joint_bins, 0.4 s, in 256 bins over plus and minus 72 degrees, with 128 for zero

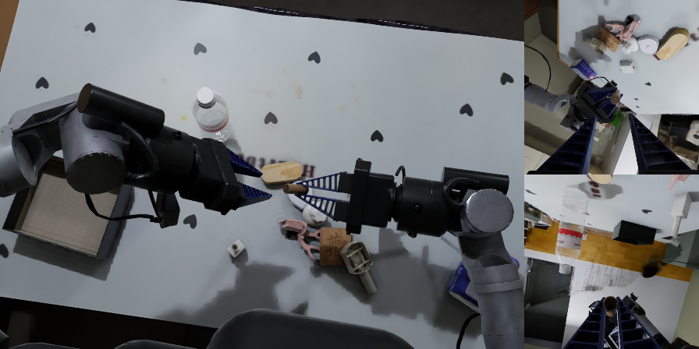R joints -17 -33 15 -90 -112 71 -12, 316 -23 193, 5 96 -27, -97 -2 -24, 16. L joints -50 76 -48 -124 107 45 -87, 302 44 255, 0 -71 -71, 77 45 -45, 44. Camera 179 21 1018, 18 3 -98, 16 -99 0

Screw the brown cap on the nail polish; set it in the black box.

128 130 131 130 122 129 144 0 128 128 128 128 128 128 128 109
